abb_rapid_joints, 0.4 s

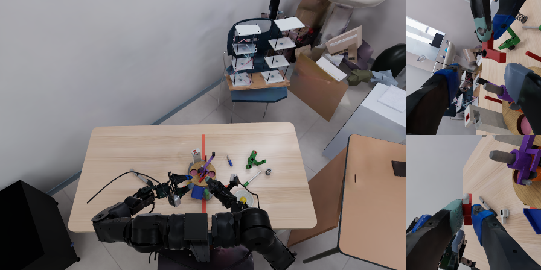R joints -20 30 -25 114 88 -5 -5, 255 -25 210, 76 59 -28, -5 -37 -93, 9. L joints -21 -57 64 90 18 16 -43, 245 45 219, 31 -95 -5, -45 -10 -89, 38. Camera -131 -18 1224, 52 1 -86, -2 -100 -2
T_ROB_R: MoveAbsJ [-20.4,30.1,-25.3,114.1,88.0,-5.3,-4.7], vmax, fine, tool0;
T_ROB_R: g_MoveTo 8.9;
T_ROB_L: MoveAbsJ [-21.1,-56.9,64.2,89.6,17.6,15.6,-43.5], vmax, fine, tool0;
T_ROB_L: g_MoveTo 37.6;

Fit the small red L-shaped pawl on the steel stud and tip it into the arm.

T_ROB_R: MoveAbsJ [-23.2,23.1,-20.0,114.9,87.2,-9.4,-10.9], vmax, fine, tool0;
T_ROB_R: g_MoveTo 0.0;
T_ROB_L: MoveAbsJ [-8.8,-52.2,62.0,88.7,24.1,32.7,-34.2], vmax, fine, tool0;
T_ROB_L: g_MoveTo 27.4;
